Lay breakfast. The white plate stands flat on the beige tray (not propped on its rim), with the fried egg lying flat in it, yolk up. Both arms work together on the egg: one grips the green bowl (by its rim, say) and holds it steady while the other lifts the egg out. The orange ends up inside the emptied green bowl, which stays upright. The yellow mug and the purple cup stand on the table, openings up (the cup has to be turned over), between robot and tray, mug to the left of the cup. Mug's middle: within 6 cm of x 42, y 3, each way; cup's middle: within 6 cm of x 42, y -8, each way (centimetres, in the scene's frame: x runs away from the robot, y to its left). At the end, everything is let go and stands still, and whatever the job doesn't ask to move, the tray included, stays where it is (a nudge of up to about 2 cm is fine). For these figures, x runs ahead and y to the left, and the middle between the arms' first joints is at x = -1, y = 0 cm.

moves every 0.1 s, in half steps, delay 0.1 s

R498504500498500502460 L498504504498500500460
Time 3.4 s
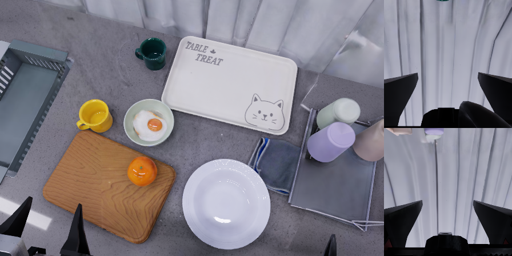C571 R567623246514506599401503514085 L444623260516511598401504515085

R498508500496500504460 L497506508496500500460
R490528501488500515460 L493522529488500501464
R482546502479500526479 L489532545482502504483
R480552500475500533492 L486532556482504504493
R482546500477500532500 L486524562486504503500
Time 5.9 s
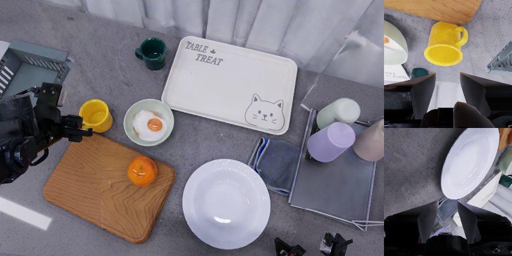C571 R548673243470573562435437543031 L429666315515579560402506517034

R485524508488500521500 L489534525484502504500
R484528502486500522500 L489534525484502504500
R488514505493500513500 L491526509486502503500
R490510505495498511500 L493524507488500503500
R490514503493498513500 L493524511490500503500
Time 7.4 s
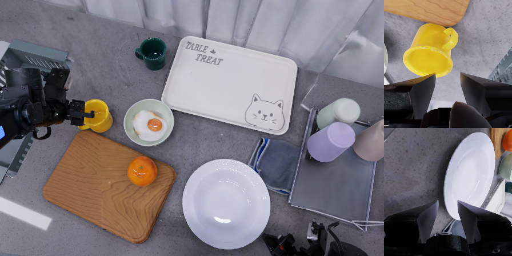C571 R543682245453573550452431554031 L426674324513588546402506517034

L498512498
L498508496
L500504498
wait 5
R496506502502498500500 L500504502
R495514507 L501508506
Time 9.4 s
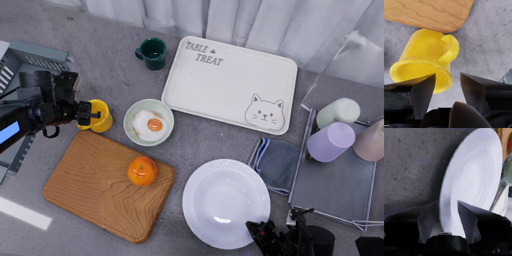C571 R535692252451572550452430553031 L426684328514588545402506518034

R493510509 L499506510
R495508507 L499504508
R498504502 L499502506
hold
hold
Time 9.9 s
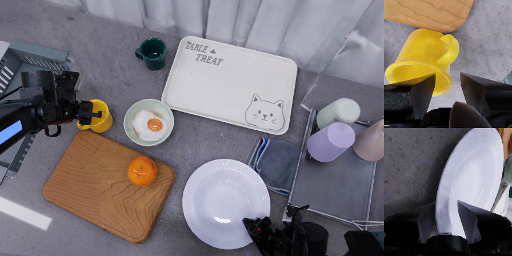C571 R534693254451572550452430553031 L426685329514588545402506518034

hold
hold
hold
hold
hold
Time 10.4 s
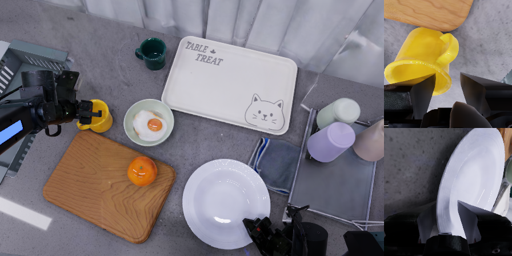C571 R534693254452572550452431553031 L426685329513588545402506517034

hold
R500500500502500500470 L500500500500500500466
R500500500502500500470 L500500500500500500466
R500500502502500500484 L500500500500500500481
R502504498498500498489 L500500500500500500491
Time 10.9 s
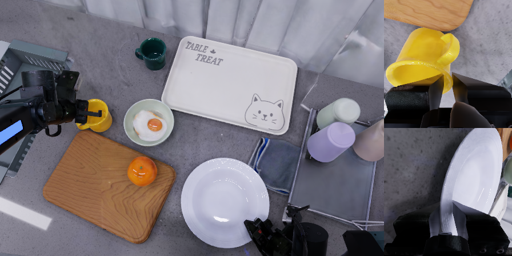C571 R534693254451571551452429552013 L426685329513588545402506517010

R502506496498500498489 L500500498500500500491
R504506496498500498489 L500500500500500500491
R502498496 L500492500
R502490498500500500490 L502484498
R498466500504500504490 L515444490
R496448502509500507490 L531404485
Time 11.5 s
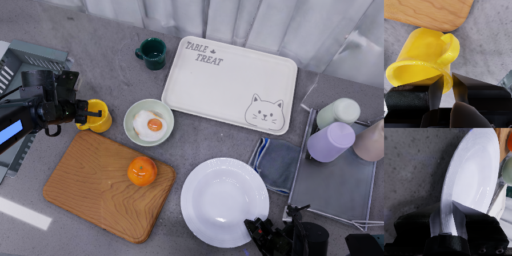C571 R534691255451570551452429551011 L426683329513589544402506516010

R490434523509502511491 L550388477502496500490
R486428542507506511493 L565398465
R477430571511504513494 L562426461498494498490
R474446581511504511494 L555442464498494498490
R476462579505506508494 L545450469498492498490
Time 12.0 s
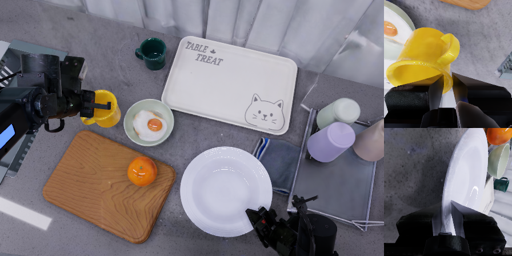C571 R532680262451567556456426551008 L439661323512588546401506516010

R480468560505504506494 L532462479
R480468564507502507494 L540468476
R478468575509504507494 L547470469498494500490
R475466587509506507494 L559466466500494500490
R479468569509504507494 L544472475
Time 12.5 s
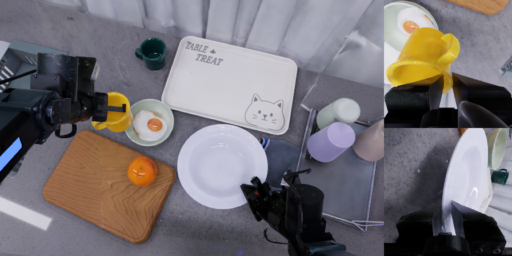C571 R530677277455568558459427554008 L450653317511588546401506512010

R481474566507504507494 L544484475500494500490
R478476575507504507494 L549492471500492500490
R475474587509506507494 L565492463500492500490
R479472571511504507494 L548492475502494498490
R479476569509506505494 L540502478502492500490
